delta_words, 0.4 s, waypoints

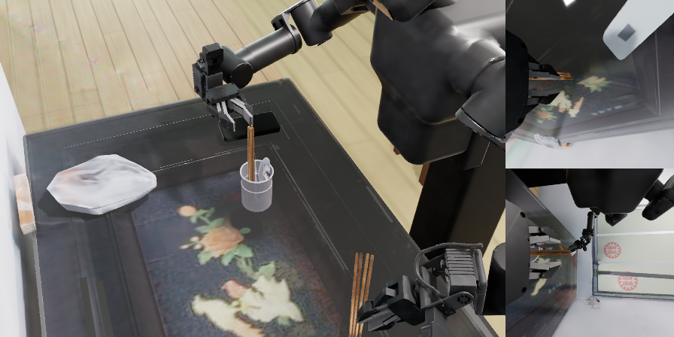R -32 810 1039, 46 0 -89, -89 0 -46, 41. L 225 967 605, -65 76 7, -75 -65 14, 23. Camera 1033, 0 68 73, 100 0 0

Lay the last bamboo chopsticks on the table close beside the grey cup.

R right 0 tipaway 0 close 1 L right 4 up 16 near 1 tipaway 0 open 1
